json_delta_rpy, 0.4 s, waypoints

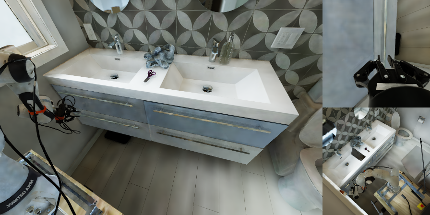R 429 472 -308, 69 -13 -71, -73 -12 -68, 34. Camera 122 -491 451, 61 35 -71, 45 -89 -5

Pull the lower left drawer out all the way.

{"arm": {"position": {"x": 16.8, "y": -5.6, "z": -29.3}, "rotation": {"roll": 0.1, "pitch": 0.2, "yaw": -0.1}, "grip": 0.38}}
